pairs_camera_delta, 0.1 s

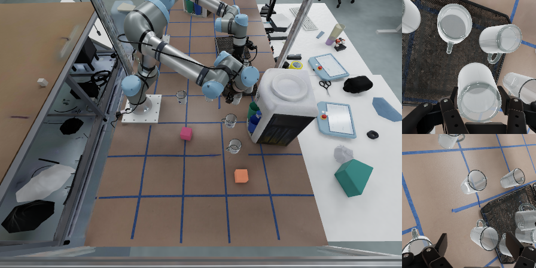R 167 -247 1027, -12 -2 99, 32 -95 2, 87. L 251 -453 1214, 8 66 74, 26 71 -66, 60. Camera 1004, -2 -48 -88

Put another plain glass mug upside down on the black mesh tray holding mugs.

R: position x=+3 y=+24 z=-4 rotation rx=-8.0 ry=+1.9 rz=-0.3 grip=+1 | L: position x=+15 y=+10 z=+16 rotation rx=+7.5 ry=-7.1 rz=-6.0 grip=-40
